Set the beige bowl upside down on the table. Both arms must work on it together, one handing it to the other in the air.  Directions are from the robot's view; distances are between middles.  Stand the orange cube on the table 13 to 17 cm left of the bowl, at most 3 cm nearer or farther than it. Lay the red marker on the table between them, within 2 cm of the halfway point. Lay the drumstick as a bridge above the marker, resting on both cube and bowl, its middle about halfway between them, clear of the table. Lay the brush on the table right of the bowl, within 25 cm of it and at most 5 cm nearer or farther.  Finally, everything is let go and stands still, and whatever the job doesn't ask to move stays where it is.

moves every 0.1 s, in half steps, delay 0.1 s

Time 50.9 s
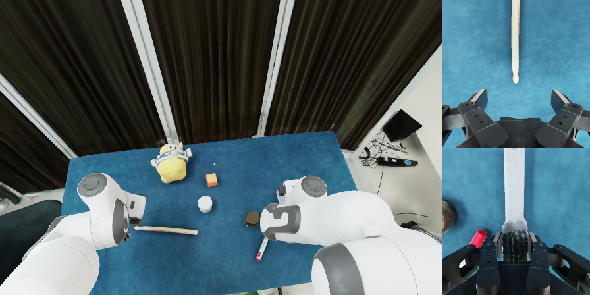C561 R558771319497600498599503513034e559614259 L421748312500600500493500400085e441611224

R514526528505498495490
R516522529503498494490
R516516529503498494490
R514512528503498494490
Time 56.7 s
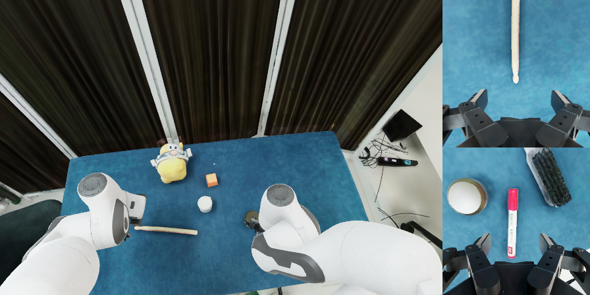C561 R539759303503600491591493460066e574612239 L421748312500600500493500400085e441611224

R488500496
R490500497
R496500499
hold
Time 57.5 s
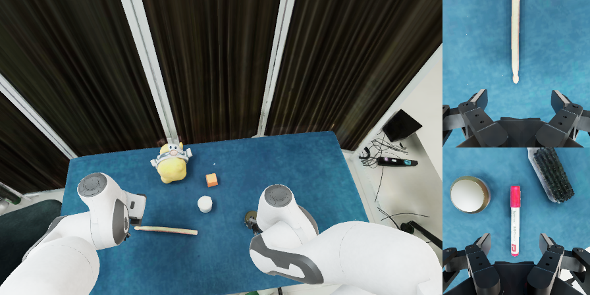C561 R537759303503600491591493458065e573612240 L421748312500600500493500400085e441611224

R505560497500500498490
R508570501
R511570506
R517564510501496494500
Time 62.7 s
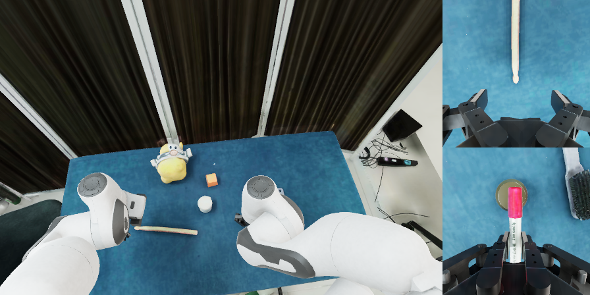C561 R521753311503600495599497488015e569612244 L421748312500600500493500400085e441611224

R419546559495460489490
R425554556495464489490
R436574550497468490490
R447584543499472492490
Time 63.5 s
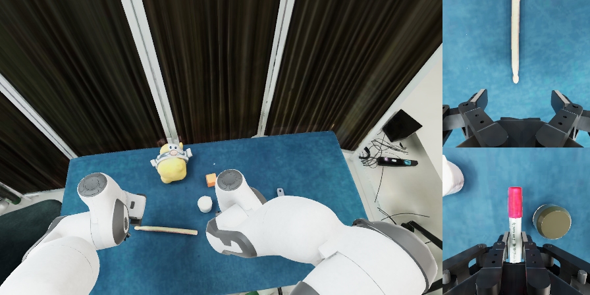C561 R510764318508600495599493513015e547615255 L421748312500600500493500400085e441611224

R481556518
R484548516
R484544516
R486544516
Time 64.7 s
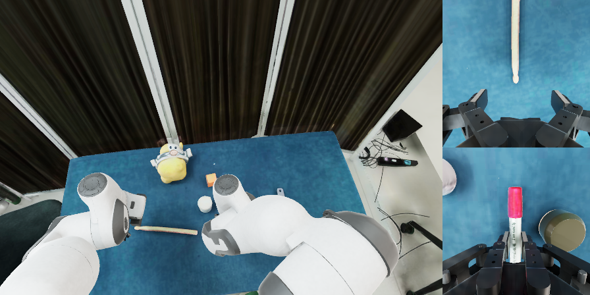C561 R509771319509600496599492514015e538618259 L421748312500600500493500400085e441611224

R490528513
R499526508
R504522503
R506514499
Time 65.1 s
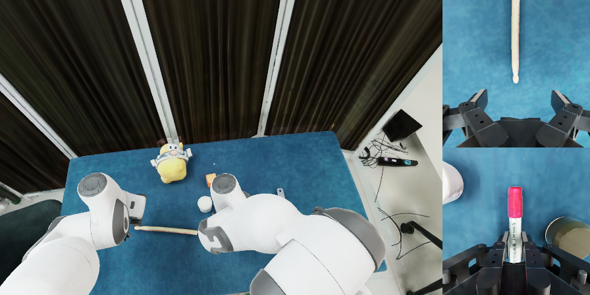C561 R508774321509599496599491515015e535620261 L421748312500600500493500400085e441611224

R505504497
R503496496
R501494496
R501494496
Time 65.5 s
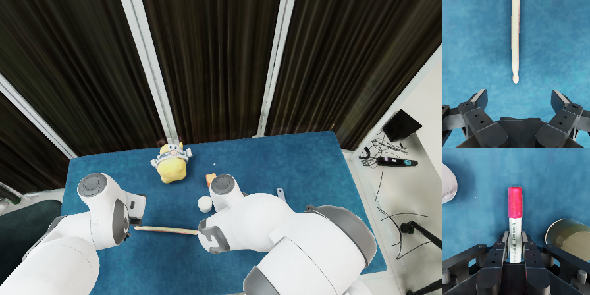C561 R508775321510599496598491515015e533621262 L421748312500600500493500400085e441611224

R501494496
R501494496
R501494496
R501494496
R501494496
R501494496
R501494496498500502521
R501494496498500502521
R501494496500500502521
R501494496500502502511
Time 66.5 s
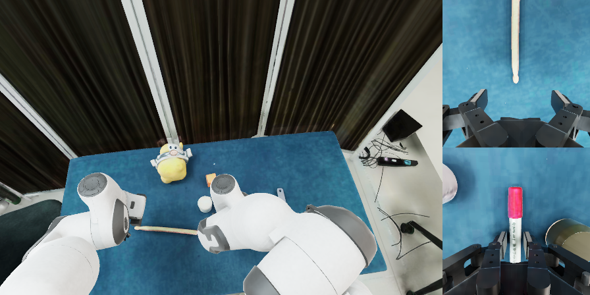C561 R508775321510599496598491515036e533621262 L421748312500600500493500400085e441611224

R501494496
R501494496
R501494496
R501494496
R501494496
R499494496
R499494496
R496470497
R496446497
R491414505
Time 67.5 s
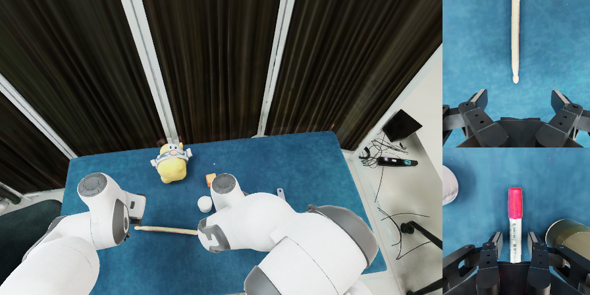C561 R507774321508600496599493514036e536620261 L421748312500600500493500400085e441611224

R490388513500498500500
R478384539502496500500
R468392566502494502500
R466428586504494501500
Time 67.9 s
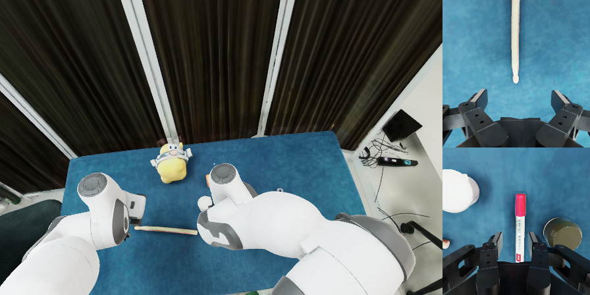C561 R502756327503600496599498515036e544616257 L421748312500600500493500400085e441611224

R468462596505492497500
R475492593503492494500
R474512595501494494500
R470524601499494494500
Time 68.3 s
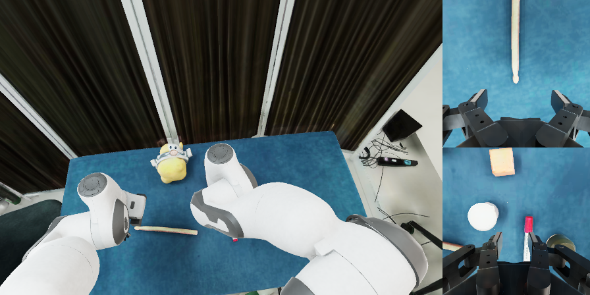C561 R497750337500600499598500518036e544616257 L421748312500600500493500400085e441611224

R468528596499496494500
R467530592499496494500
R468528582499496494500
R472526573499496494500
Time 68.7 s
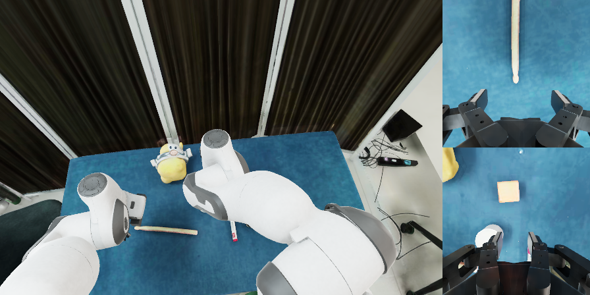C561 R493751349499600500598501519036e537620263 L421748312500600500493500400085e441611224

R477524561499496496500
R484522544497496495500
R489524535497496495500
R492526531497498495500
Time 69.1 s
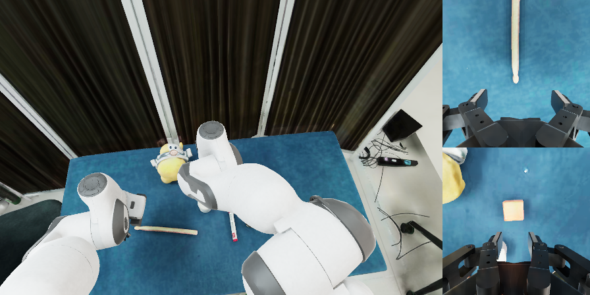C561 R490752356498600501598501521036e533623266 L421748312500600500493500400085e441611224

R492528529497498495500
R492528529497498495500
R492530527499498494500
R490530527499498494500
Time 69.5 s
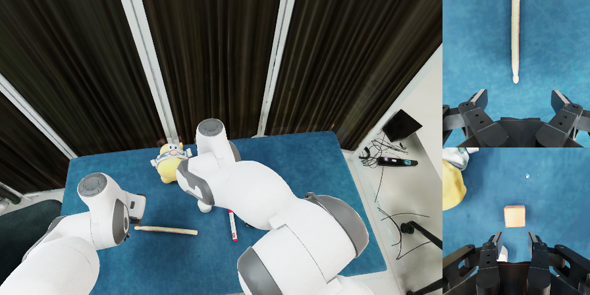C561 R489753358498600501598502521036e532625268 L421748312500600500493500400085e441611224

R490528527499498496500e480526529
R493526523e482524528
R497522520
R501520518499498494500
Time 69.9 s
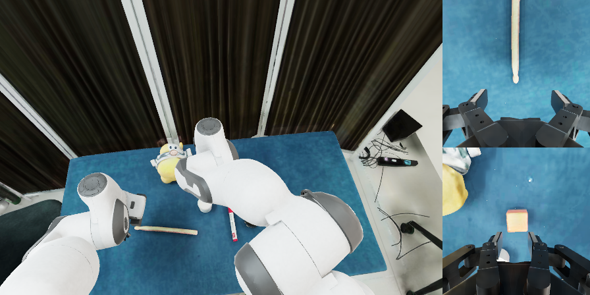C561 R487754360497600500598503521036e531626270 L421748312500600500493500400085e441611224

R500520514499498494500
R498520514499496494500
R500520512499498494500
R500518512499498494500
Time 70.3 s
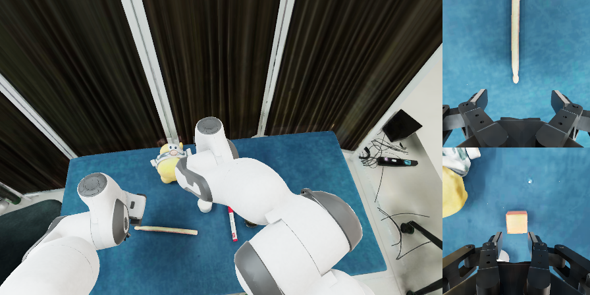C561 R487755360498600501598502521036e530627271 L421748312500600500493500400085e441611224

R503514508
R503506507
R504498503
R504494501
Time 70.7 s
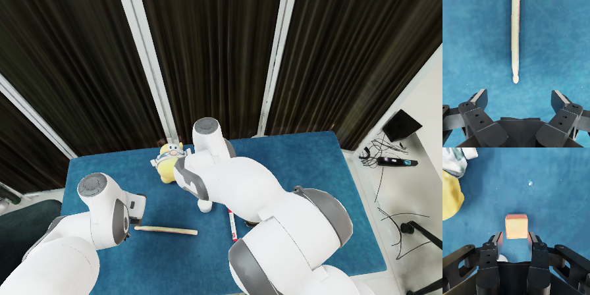C561 R487758362500600500598500522036e528628272 L421748312500600500493500400085e441611224

R506492499
R506492499
R507494497
R505494497
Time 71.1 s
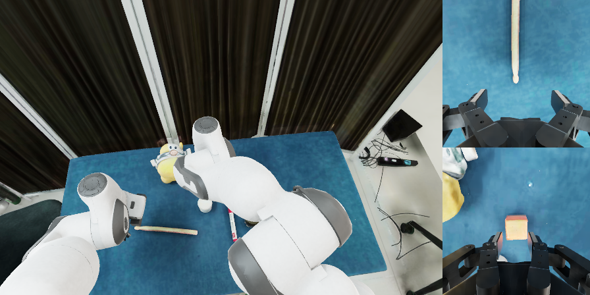C561 R487757362500600500598500522036e528629273 L421748312500600500493500400085e441611224

R503494494
R503494494
R501494494
R501494494
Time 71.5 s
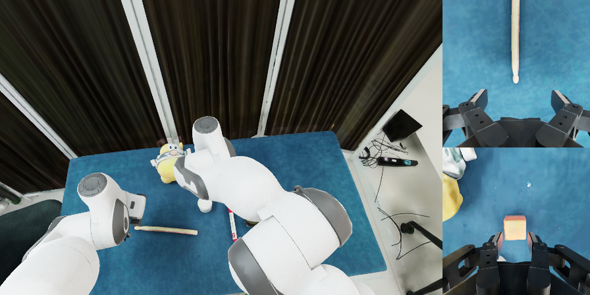C561 R487757362500600500597500522036e528629273 L421748312500600500493500400085e441611224

R501496494
R501498494
R503500494
R503526494500498500532
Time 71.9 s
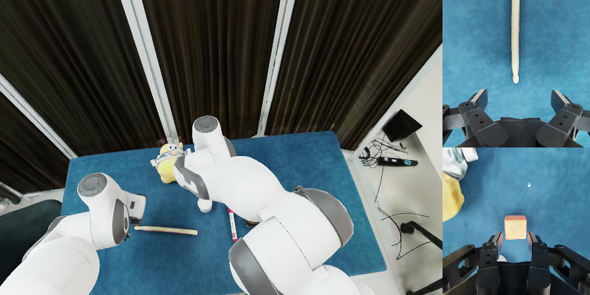C561 R487756362500600500597500522036e528628272 L421748312500600500493500400085e441611224

R503550494500496500532
R501550496500496500531
R495560503502494502517
R491566509504494503500
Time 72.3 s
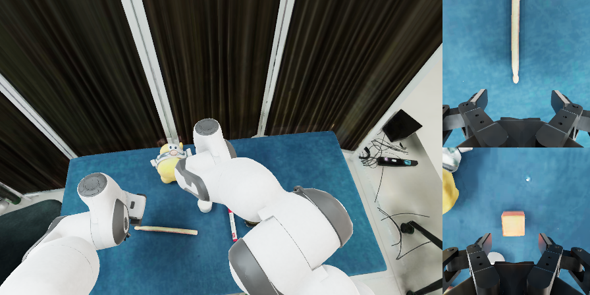C561 R489760360501600499597499524068e528629273 L421748312500600500493500400085e441611224

R490568513504494503500
R490566515501496504500
R490560515
R488552516501498506500
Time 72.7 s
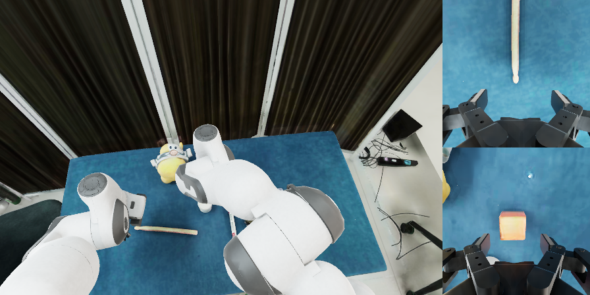C561 R489766359503600499597497525068e526631275 L421748312500600500493500400085e441611224

R485544518503500507500
R483538518503500508500
R481538518503500508500
R482540516501500508500
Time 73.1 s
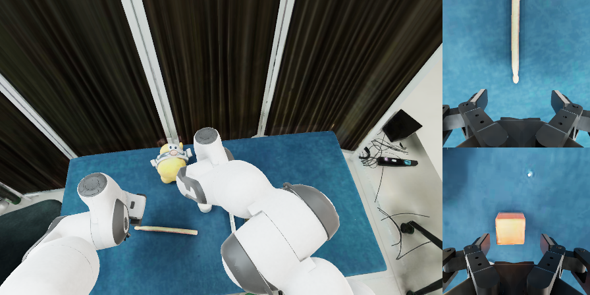C561 R490769359503600500597497526068e525633276 L421748312500600500493500400085e441611224

R484540516501500508500
R484536516501500508500
R483532518501500508500
R483528518501500506500
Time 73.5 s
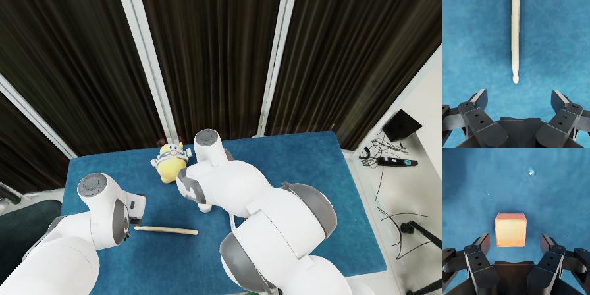C561 R490771359503600499596497526068e524633277 L421748312500600500493500400085e441611224

R481526518501502506500
R481526518501502508500
R481526518501502508500
R483524518501500506500
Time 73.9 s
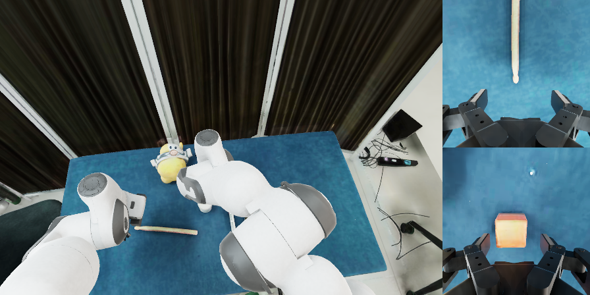C561 R489772359501600499597499526068e524634277 L421748312500600500493500400085e441611224

R490518515
R492510511
R495502505
R498494502
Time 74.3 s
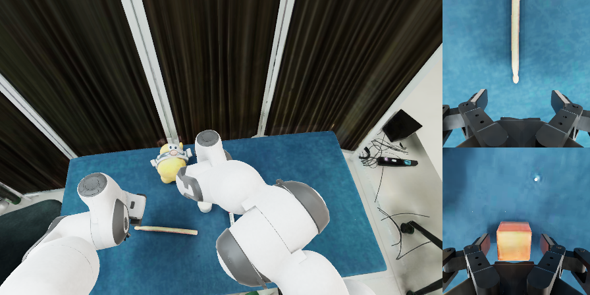C561 R488775362500600500597500526068e523637279 L421748312500600500493500400085e441611224

R498492498
R501492496
R503494494
R503494494
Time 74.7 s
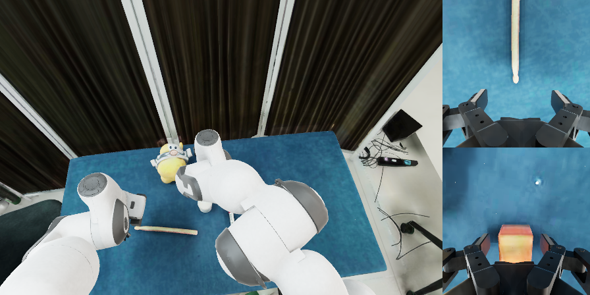C561 R487775362500600500597500526068e522637279 L421748312500600500493500400085e441611224

R503494494
R503494494
R503494494
R503494494
R503494494500500500460
R503496494500500500460
R503496492500500500460
R505498493500500500460
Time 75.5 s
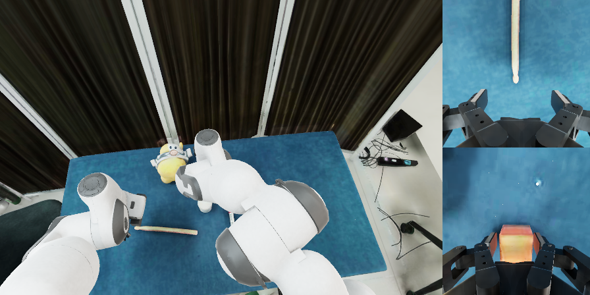C561 R487774362499600500597500526038e523636279 L421748312500600500493500400085e441611224

R505500493498500500462
R503502494500500500461
R500500498500500500461
hold
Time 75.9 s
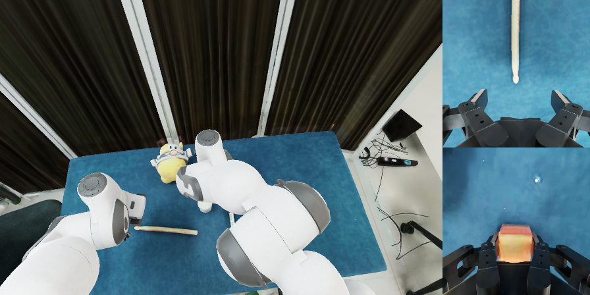C561 R488774361500600500597500526039e523636279 L421748312500600500493500400085e441611224

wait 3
R498472502
R500442502
R501400494
R504366486500502498490
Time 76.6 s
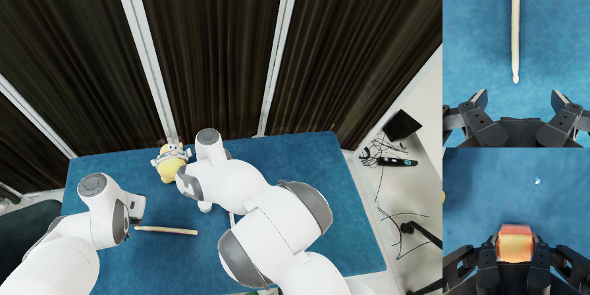C561 R486769362498600500597502526039e525633276 L421748312500600500493500400085e441611224

R511364449499506496490
R517374411501508494490
R520418388501510492490
R521458378501510492490
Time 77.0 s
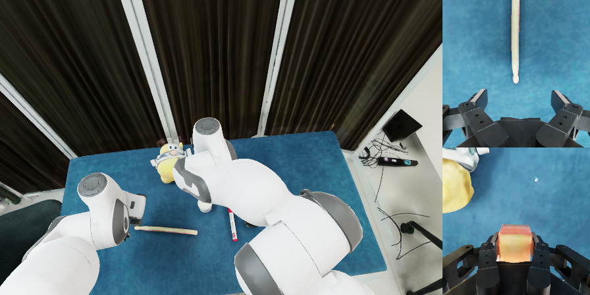C561 R485750354497600500597503524039e533624267 L421748312500600500493500400085e441611224

R523486382499508492490
R524498419501506492490
R522502430505508495490
R519502434507508495490
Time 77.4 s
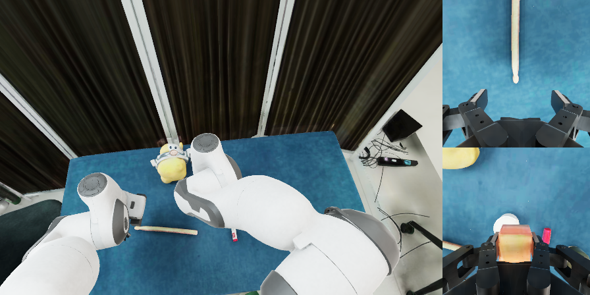C561 R487749337498600497598503521039e541617258 L421748312500600500493500400085e441611224

R517502424507510495490
R513498437507508495490
R510514441507506497490
R510530445507506497490
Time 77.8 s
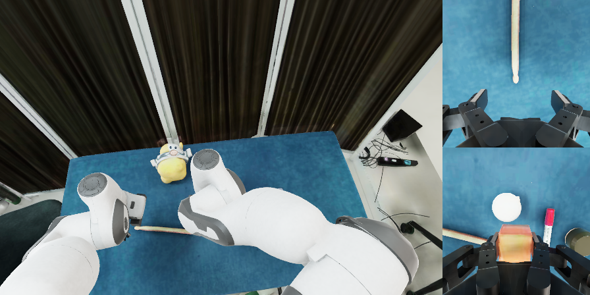C561 R488750326499600497598502518039e545615255 L421748312500600500493500400085e441611224

R510546447507508497490
R508564459507508497490
R504570474507506497490
R501572492507506497490
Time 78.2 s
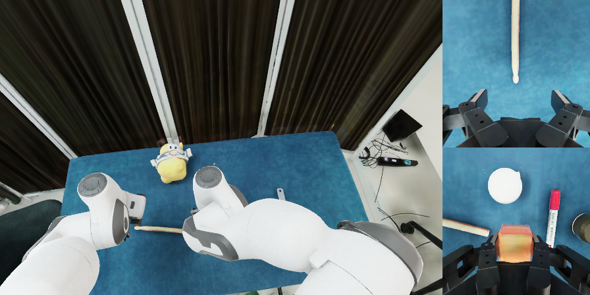C561 R490757317498600498599502517039e544615254 L421748312500600500493500400085e441611224

R495570505505506497490
R492566515505506497490
R489560519
R491552521
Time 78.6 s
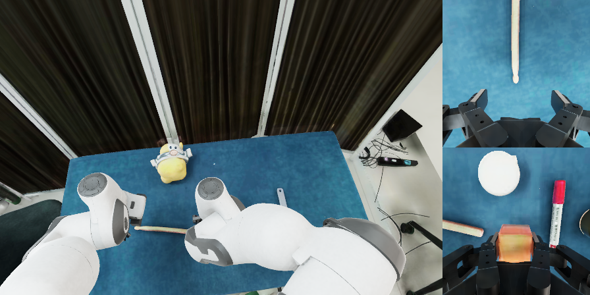C561 R490765315499600499599501514039e540617255 L421748312500600500493500400085e441611224

R491542521e459524533
R491536523e465522531
R490534525
R490532525
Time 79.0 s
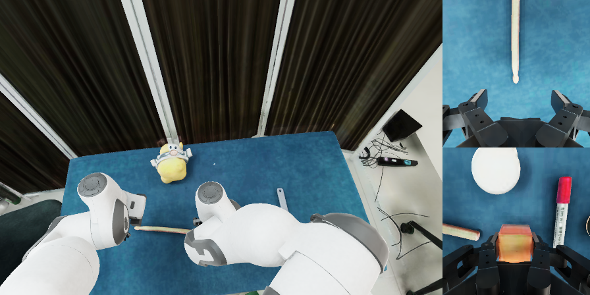C561 R490768315499600499599501514039e537618257 L421748312500600500493500400085e441611224

R488534525
R489532523
R487528522
R487522522
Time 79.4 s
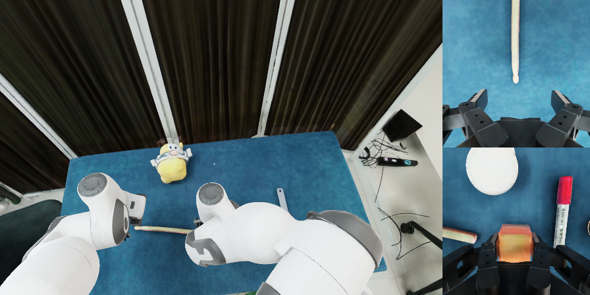C561 R491771315499600499599501514039e536619259 L421748312500600500493500400085e441611224

R486520524
R486516524
R487516522
R490514517
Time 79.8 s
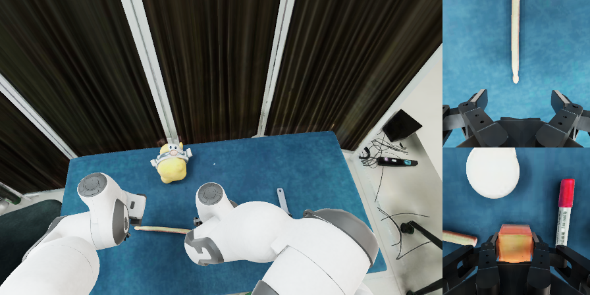C561 R490772317499600500599501514039e534620260 L421748312500600500493500400085e441611224

R495510509
R498504502
hold
R501494496
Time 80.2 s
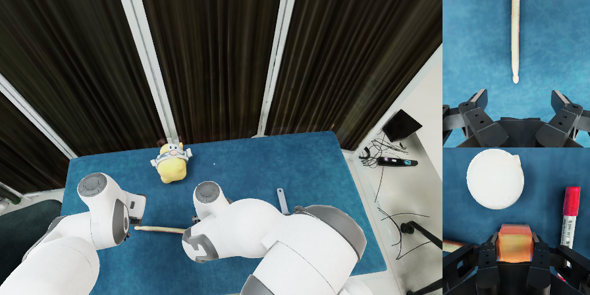C561 R489774318500600500599500514039e532622261 L421748312500600500493500400085e441611224

R501492496
R503492496
R503492496
R503492496
R503492496
R503492496
R503492496
R503494496
R505496495
R505498495
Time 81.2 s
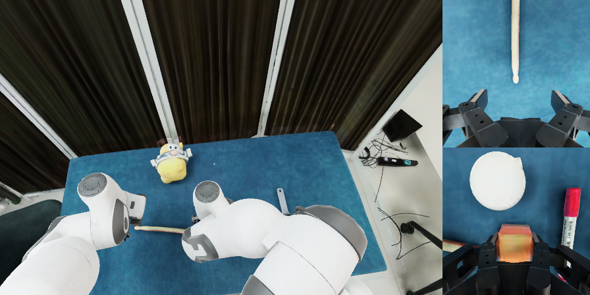C561 R488773319499600501599500514039e532622261 L421748312500600500493500400085e441611224

R507500495
R505500495
R505500497
hold
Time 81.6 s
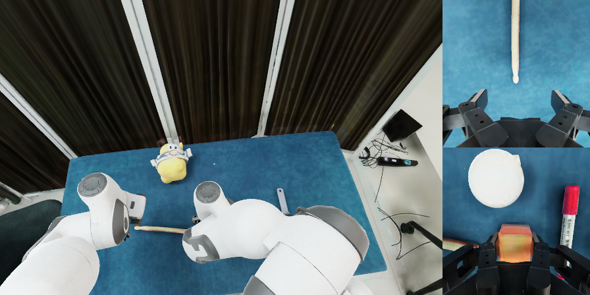C561 R489773318500600500599500514039e532621261 L421748312500600500493500400085e441611224

hold
hold
hold
R500500502500500500529 L500500500500500500460
R500500502500500500529 L500500500500500500460
